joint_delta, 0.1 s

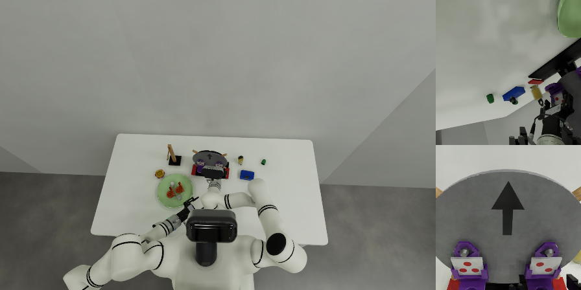R joints 69 118 -160 -74 10 84 113, 442 -42 107, 76 -11 -64, -14 -99 0, 55. L joints 19 -88 145 120 -177 6 3, 245 53 177, 63 -65 -43, 78 53 33, 47. Camera -86 -41 1330, 49 0 -87, -2 -100 -1

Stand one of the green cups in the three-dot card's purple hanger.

R483459485379491568516501 L500500500500500500500501
